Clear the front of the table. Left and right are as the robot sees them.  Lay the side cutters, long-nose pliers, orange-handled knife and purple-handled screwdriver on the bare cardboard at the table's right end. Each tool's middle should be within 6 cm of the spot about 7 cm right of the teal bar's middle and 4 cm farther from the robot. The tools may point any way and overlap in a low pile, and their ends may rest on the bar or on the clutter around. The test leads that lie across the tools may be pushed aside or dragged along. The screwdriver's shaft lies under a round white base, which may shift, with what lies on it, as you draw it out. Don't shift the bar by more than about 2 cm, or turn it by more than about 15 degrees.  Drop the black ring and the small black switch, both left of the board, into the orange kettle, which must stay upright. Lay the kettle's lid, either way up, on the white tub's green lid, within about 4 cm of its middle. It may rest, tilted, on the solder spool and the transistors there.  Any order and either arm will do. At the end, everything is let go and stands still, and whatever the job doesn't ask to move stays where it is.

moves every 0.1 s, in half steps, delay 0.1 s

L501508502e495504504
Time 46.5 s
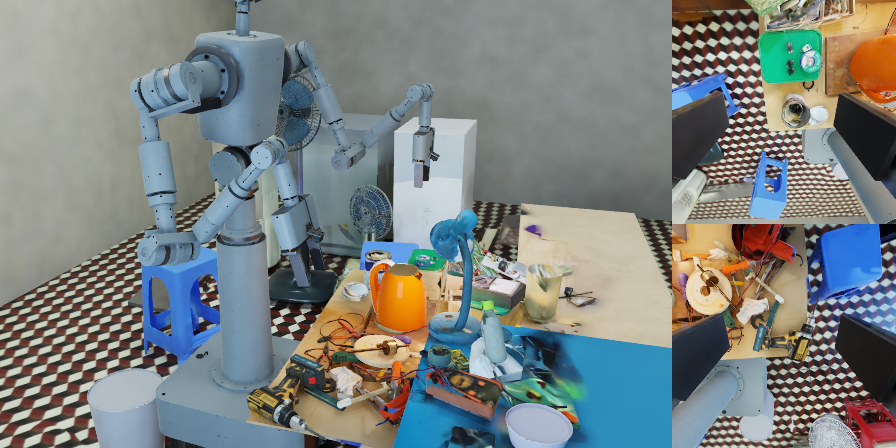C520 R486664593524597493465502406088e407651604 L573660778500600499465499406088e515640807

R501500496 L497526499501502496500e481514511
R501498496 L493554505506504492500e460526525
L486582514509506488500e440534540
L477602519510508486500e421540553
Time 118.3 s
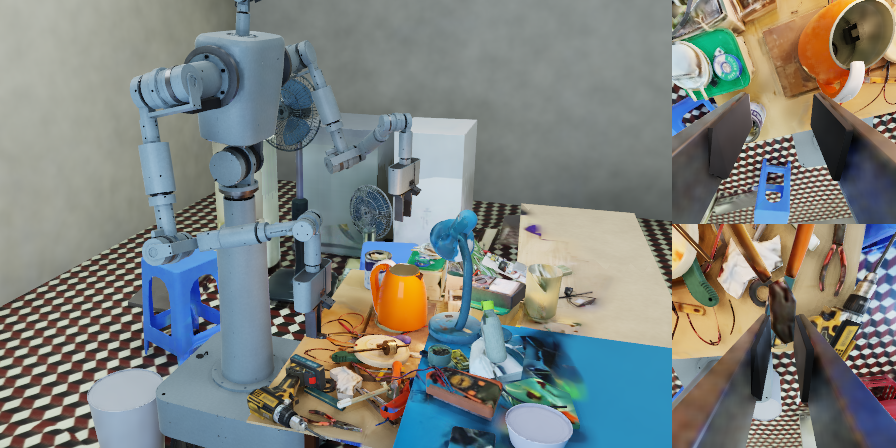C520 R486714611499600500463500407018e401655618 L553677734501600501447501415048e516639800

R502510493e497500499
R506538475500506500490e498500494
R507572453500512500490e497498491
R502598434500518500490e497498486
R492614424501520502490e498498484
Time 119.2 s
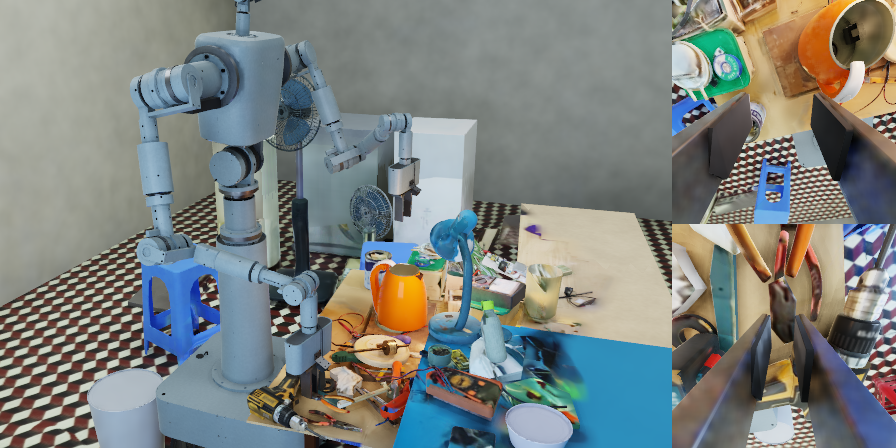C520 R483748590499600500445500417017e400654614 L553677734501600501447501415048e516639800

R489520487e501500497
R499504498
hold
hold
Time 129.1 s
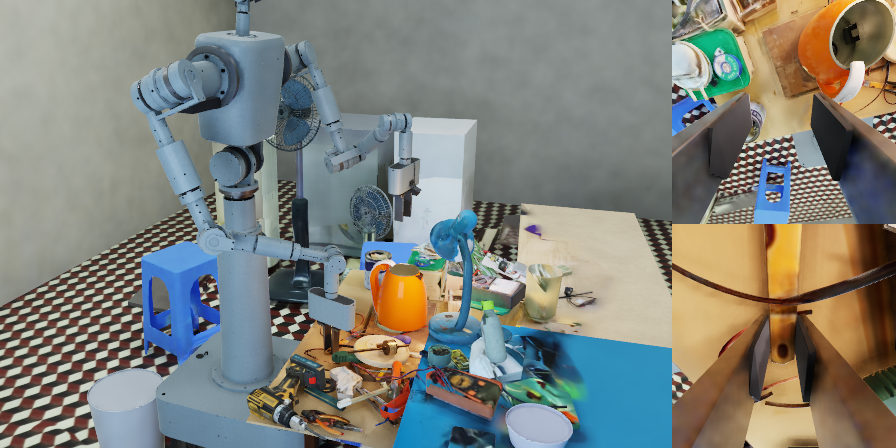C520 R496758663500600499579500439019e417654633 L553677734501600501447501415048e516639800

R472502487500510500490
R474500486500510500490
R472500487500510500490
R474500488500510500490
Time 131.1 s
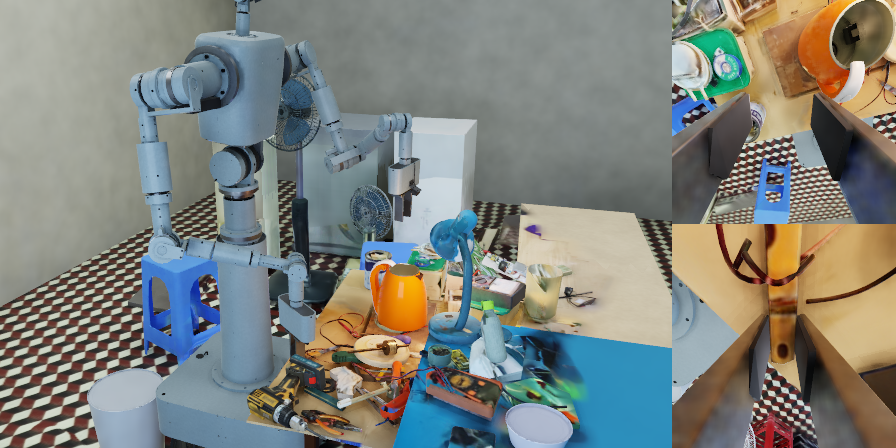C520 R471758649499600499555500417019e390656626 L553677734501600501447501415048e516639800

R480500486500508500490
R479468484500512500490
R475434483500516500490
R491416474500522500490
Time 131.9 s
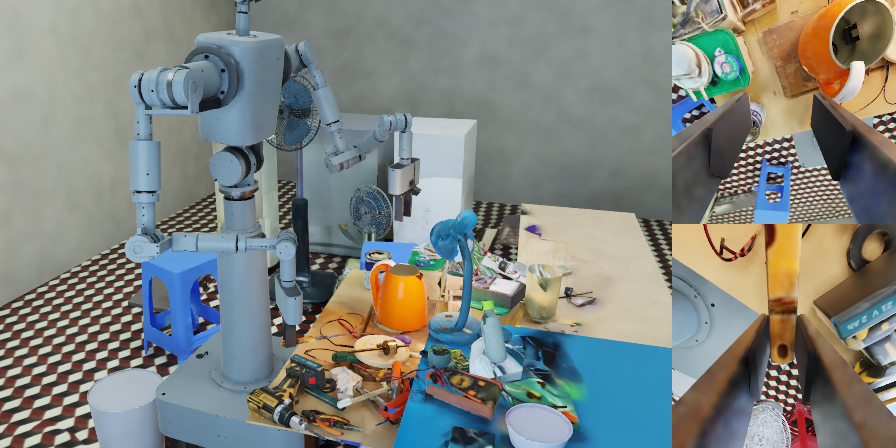C520 R467736637499600500529500404019e382654623 L553677734501600501447501415048e516639800

R527430427500536500490
R529430426499536498490
R529430426499536498490
R527436433499532498490
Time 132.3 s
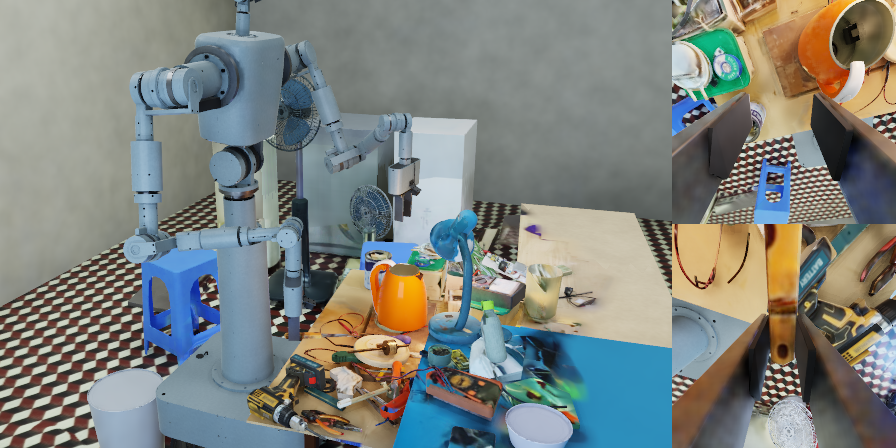C520 R472721622498600500502500400019e387654620 L553677734501600501447501415048e516639800

R525440438499528498490
R513466466500516500490
R507490489
hold
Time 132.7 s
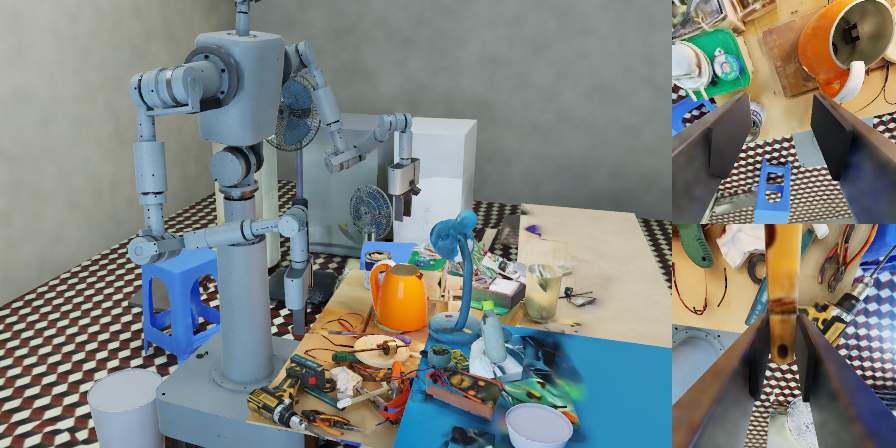C520 R477711611499600499486499401019e393654617 L553677734501600501447501415048e516639800

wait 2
R505510496502504499490e501500502
R515540482502514499490e506500504
R524574466500524500490e511502507
R525602457500532500490e518502508
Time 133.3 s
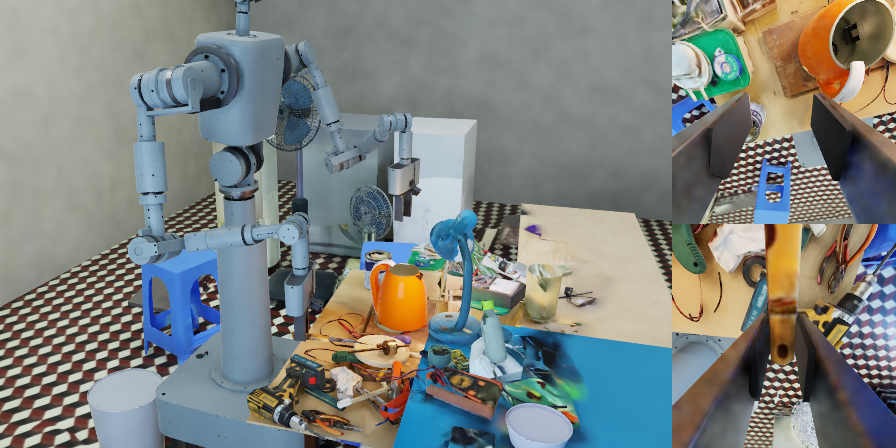C520 R478717608499600500479500402019e393654617 L553677734501600501447501415048e516639800

R521618457500538500490e521502512
R509624459501538502490e521502512
R497614469501532502490e520500510
R491592480501524502490e516500509
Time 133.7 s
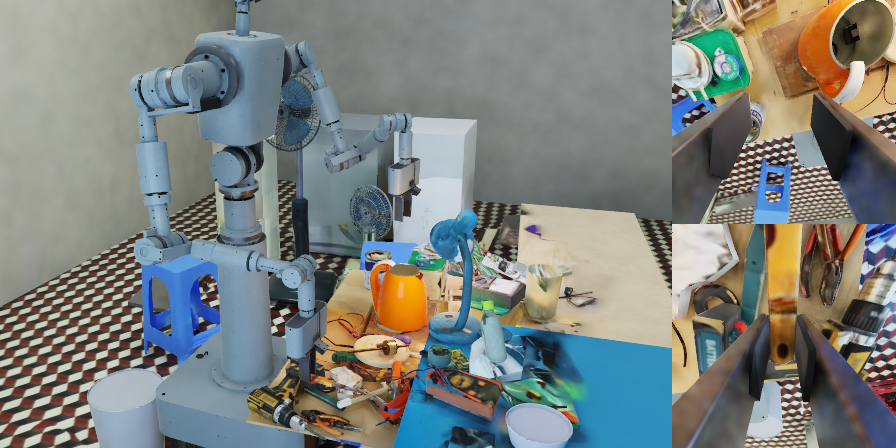C520 R482742599500600500454499411019e397655619 L553677734501600501447501415048e516639800

R492556490501514502490e510500505
R497520497500506500490e505500502
hold
hold
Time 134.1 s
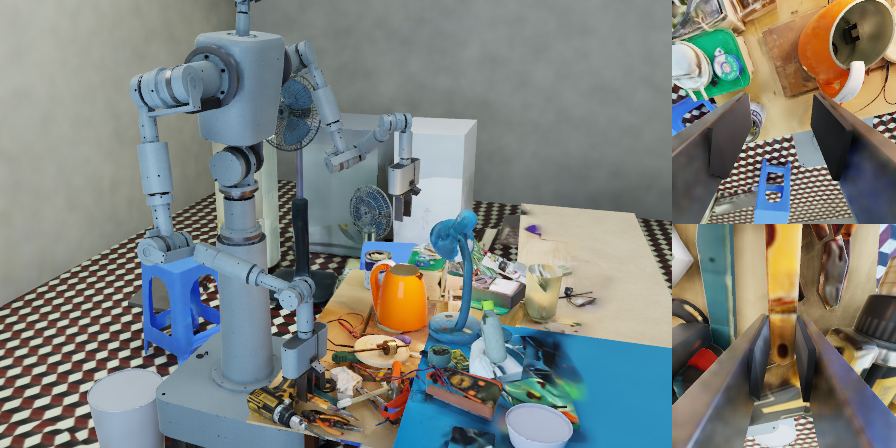C520 R481752597499600500446499416019e399655620 L553677734501600501447501415048e516639800

hold
hold
R501506502
R501510504
R503510503
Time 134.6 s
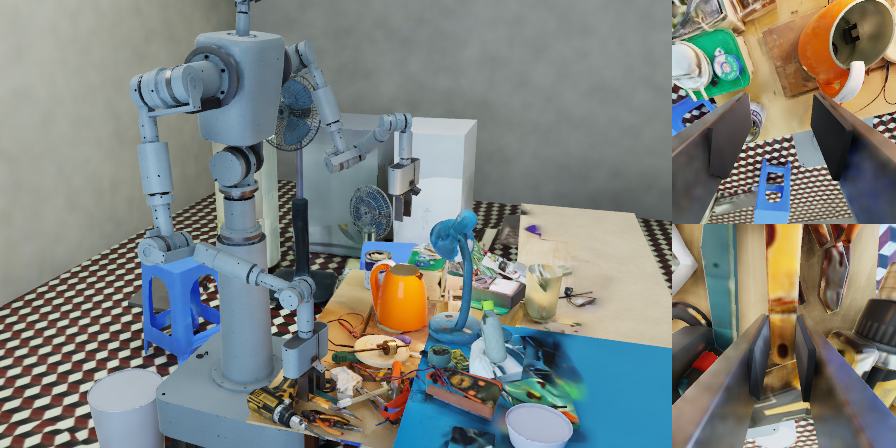C520 R481752597500600499446499416019e399655620 L553677734501600501447501415048e516639800

R501510504
R501508504
R501508504
R501508504
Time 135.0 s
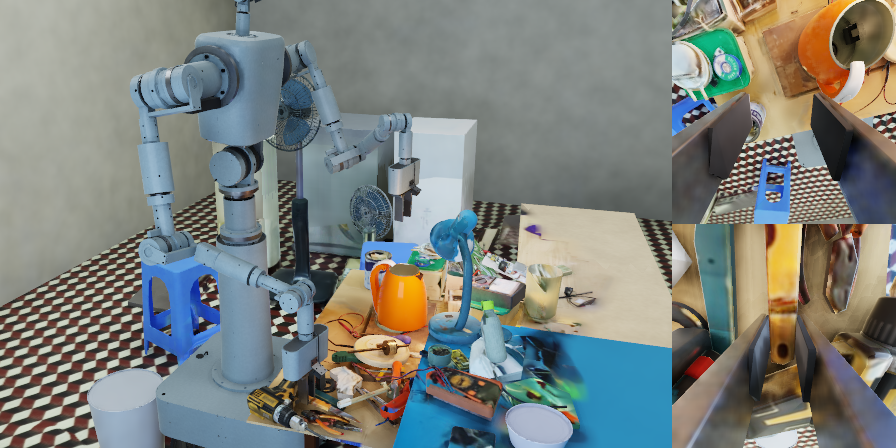C520 R481754597499600500446499416019e400655621 L553677734501600501447501415048e516639800

R501504502
R500504500
R500504500
R500504500
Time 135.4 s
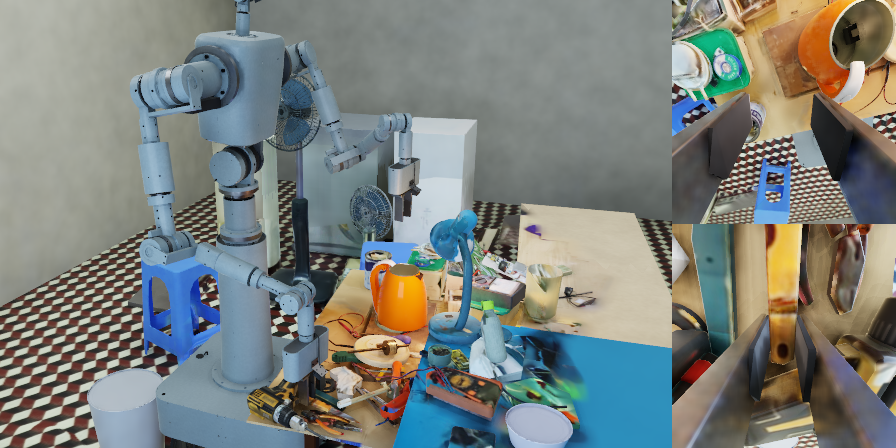C520 R481755597499600500445499416019e400655621 L553677734501600501447501415048e516639800

R500506500
R500506500
R500504500
R502504499
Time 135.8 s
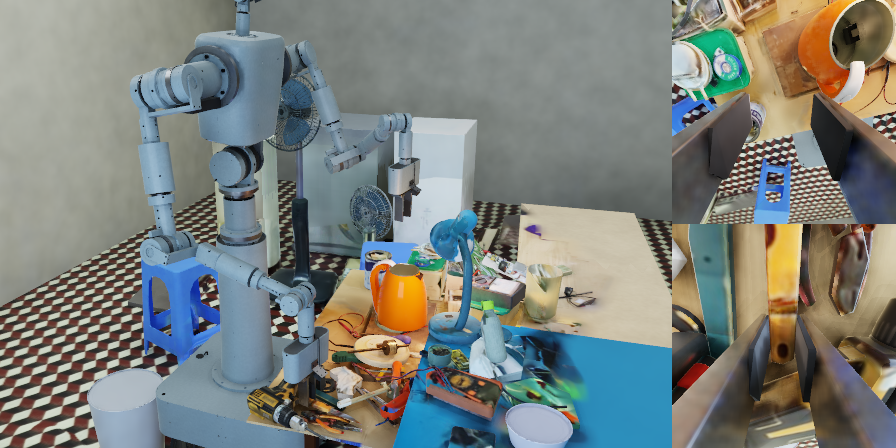C520 R482756598500600500445499416019e400655621 L553677734501600501447501415048e516639800

R500506500
R500506500
R500504500
R500504500
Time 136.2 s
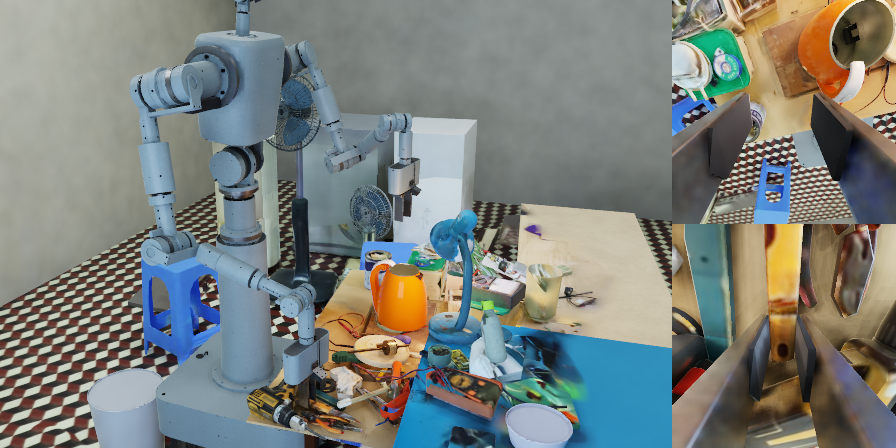C520 R482757598500600500445500416019e401655621 L553677734501600501447501415048e516639800

R500506500
hold
hold
hold
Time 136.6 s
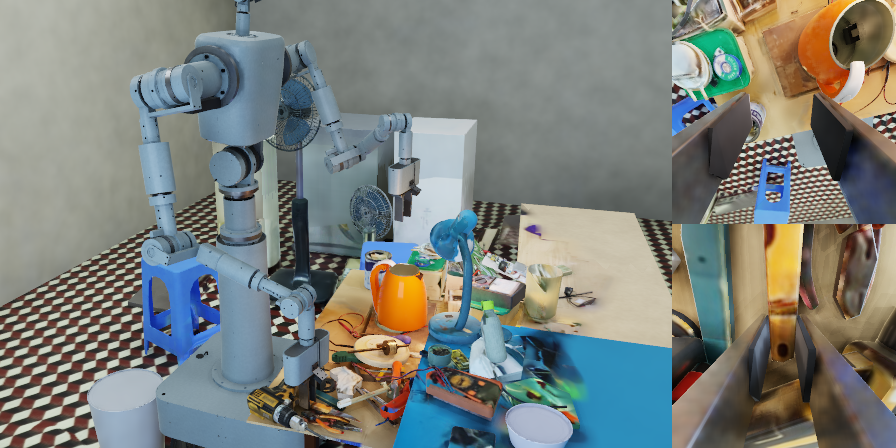C520 R482758598500600500445500417019e401655621 L553677734501600501447501415048e516639800

hold
hold
R500500500500500500514
R500500500500500500509
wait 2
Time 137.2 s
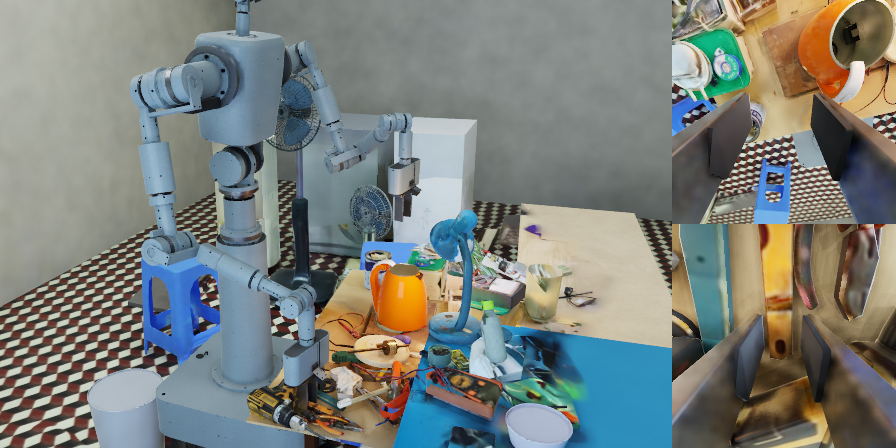C520 R482758597500600500445499417029e401655621 L553677734501600501447501415048e516639800

hold
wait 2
R501474496
R502450493
R507422489502496499500
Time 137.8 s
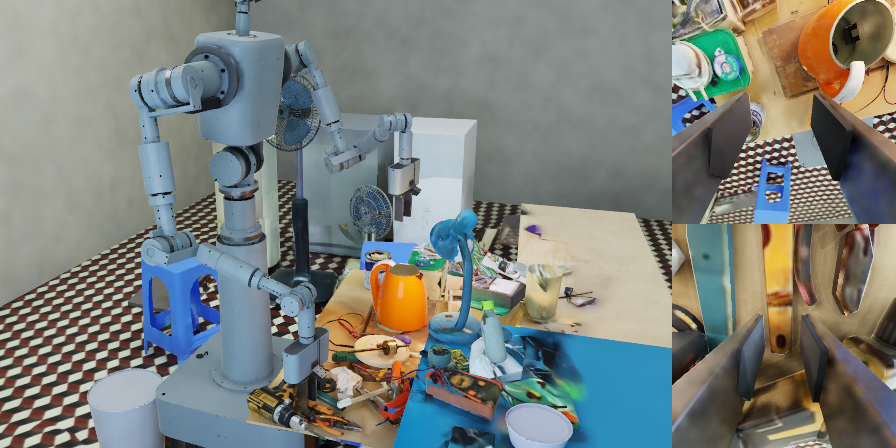C520 R482755598499600500446499416028e400655621 L553677734501600501447501415048e516639800

R506402487504494499500
R512400509501494497500
R519406536501494497500
R525420563503492497500
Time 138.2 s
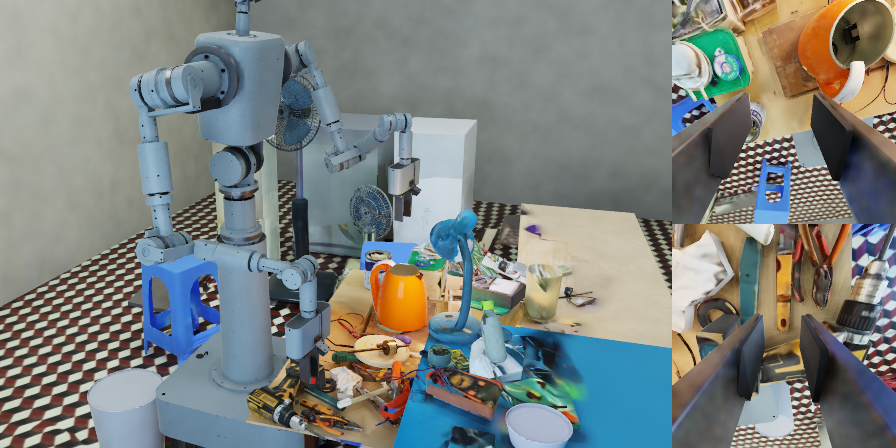C520 R484735598500600501449501414028e399655620 L553677734501600501447501415048e516639800

R526432578503492497500
R526438586503492497500
R527440588503492497500
R528442590504494499500
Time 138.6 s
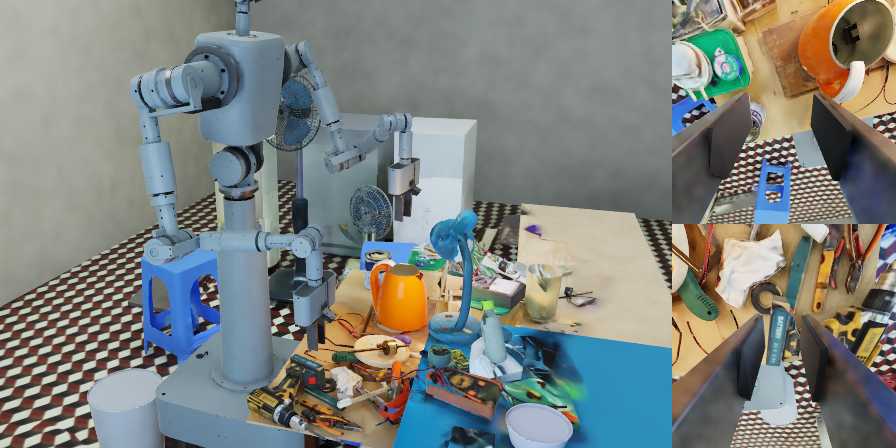C520 R487723612501600504453504412028e401655624 L553677734501600501447501415048e516639800

R528440590504494499500
R530440589503492497500
R528440590503492497500
R525444582503494497500
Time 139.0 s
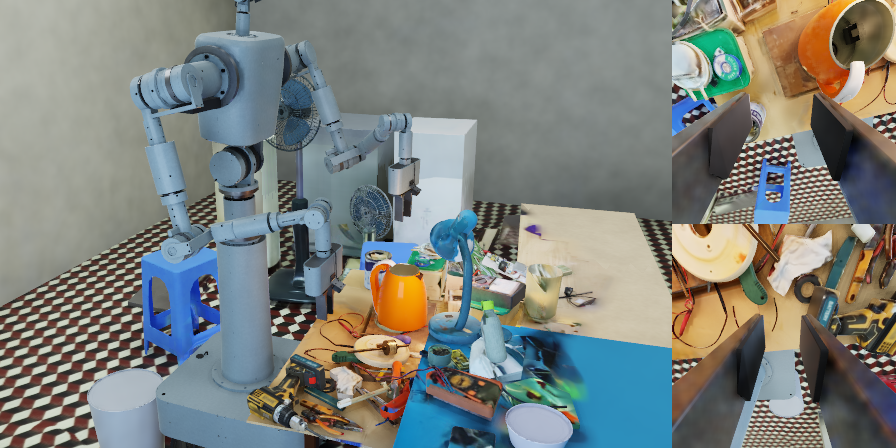C520 R493709633501600506458506409028e408655633 L553677734501600501447501415048e516639800

R524450574501494497500
R514472540
R507492513
R501498504
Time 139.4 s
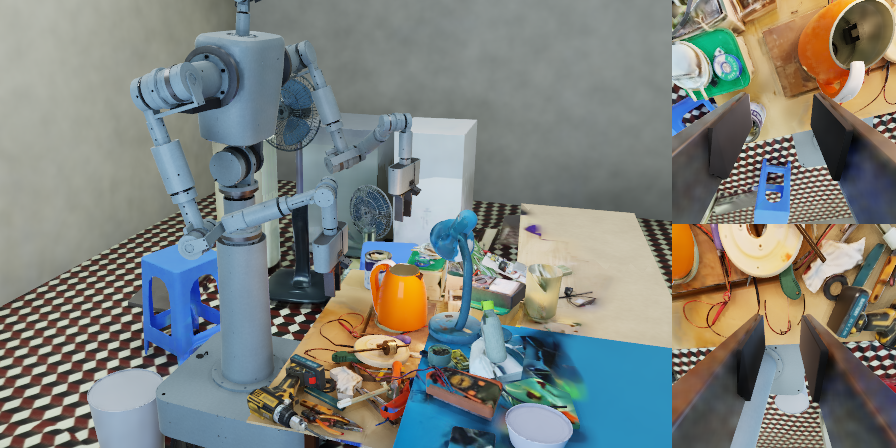C520 R498701646503600508462508408028e414654639 L553677734501600501447501415048e516639800

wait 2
R505506502e503500501
R519518510503500501500e510498505
R535536520503502501500e520496510
R551552529e529492515
R556566539502502499500e536490519
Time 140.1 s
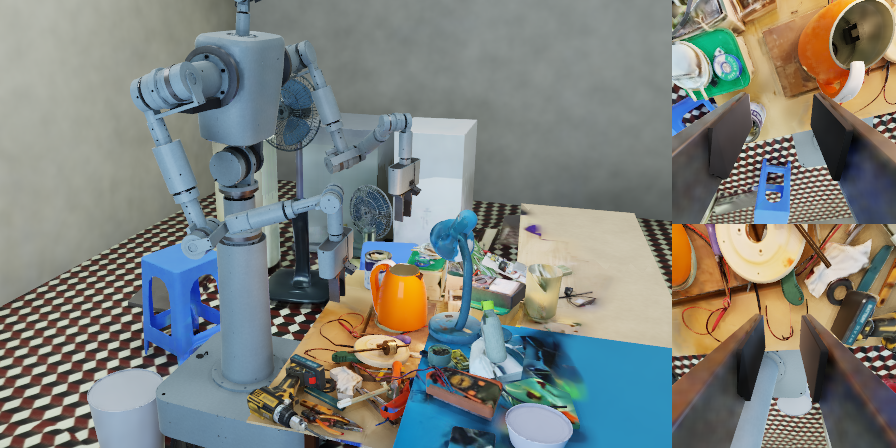C520 R502707648502600508460508409028e417653640 L553677734501600501447501415048e516639800

R560574549e542488521
R557582554503502501500e547484524
R553584560e551482524
R546582562e549480525
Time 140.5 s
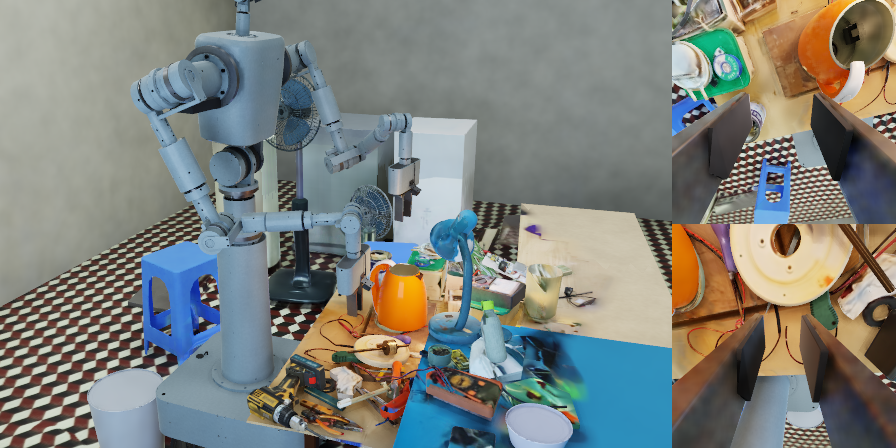C520 R514721656503600509459510409028e424651644 L553677734501600501447501415048e516639800

R537578563498498501500e547478526
R526572561e543478525
R517564553498496501500e537480521
R509552543e531482516
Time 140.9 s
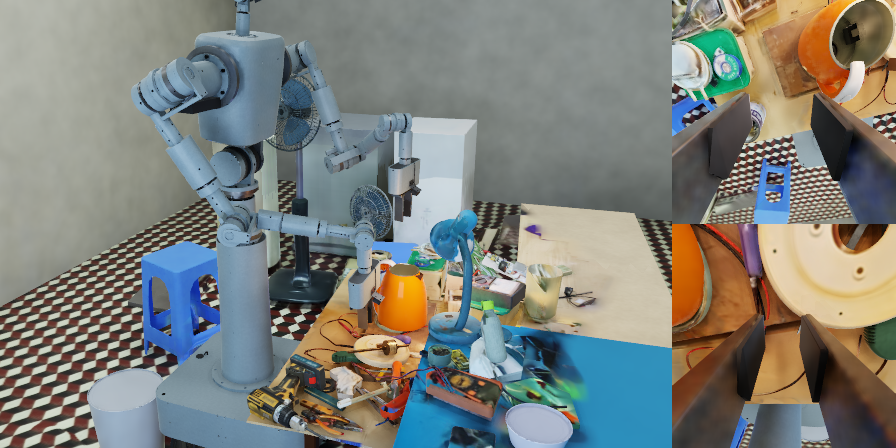C520 R522740670503600509459509409028e434647650 L553677734501600501447501415048e516639800

R505536532498496501500e524486513
R502520518e513492508
R503506508e505496502
hold
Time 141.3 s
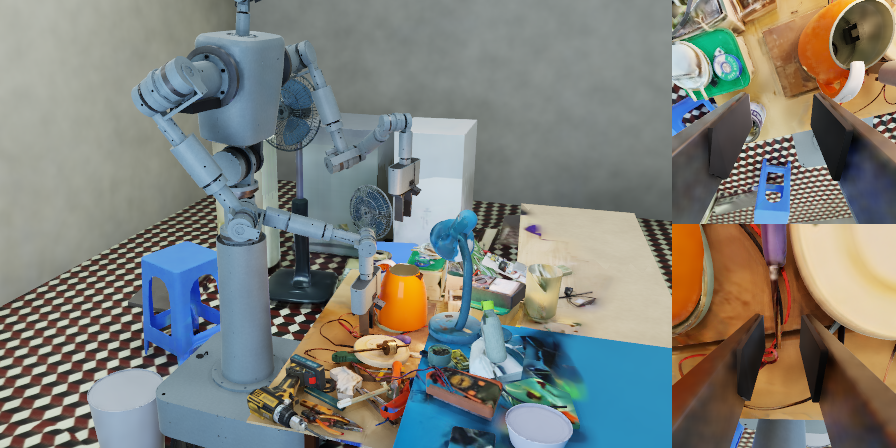C520 R523747675502600508461508408028e438644652 L553677734501600501447501415048e516639800

hold
hold
hold
R499504503500498500490
R498508505500496500490
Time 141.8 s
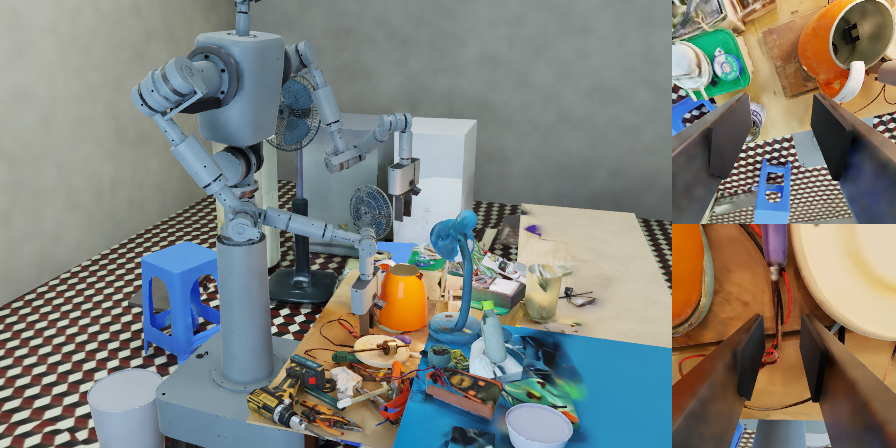C520 R523747675502600507462508408025e439644652 L553677734501600501447501415048e516639800

R496508506
R496508506500498500500
R497506503500496500500e503504484
R497506503e504504482
